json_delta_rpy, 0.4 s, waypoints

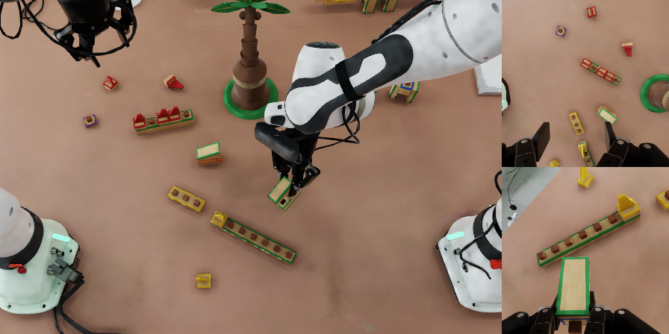R 123 -76 92, -54 17 -82, 69 65 -32, 32. L 280 271 404, 0 0 -100, 68 -74 0, 65. Camera -236 -6 1048, 40 2 -92, 0 -100 -2

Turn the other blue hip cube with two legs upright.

{"right": {"position": {"x": 10.9, "y": -6.9, "z": 26.1}, "rotation": {"roll": -20.1, "pitch": -6.3, "yaw": -7.7}, "grip": 0.00}, "left": {"position": {"x": -0.2, "y": 0.1, "z": -0.1}, "rotation": {"roll": 0.0, "pitch": 0.1, "yaw": 0.0}}}
